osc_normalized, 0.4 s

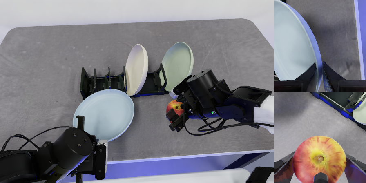R 248 -123 97, 45 34 -83, 60 -80 0, 66. L 162 128 107, 58 -31 -75, -77 10 -63, 7. Camera -41 25 607, 59 -5 -80, -8 -100 0

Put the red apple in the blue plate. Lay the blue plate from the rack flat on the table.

[0.000, 0.000, 0.000, 0.000, 0.000, 0.000, -0.29, -0.035, 0.012, -0.273, 0.192, -0.041, -0.093, 1.00]
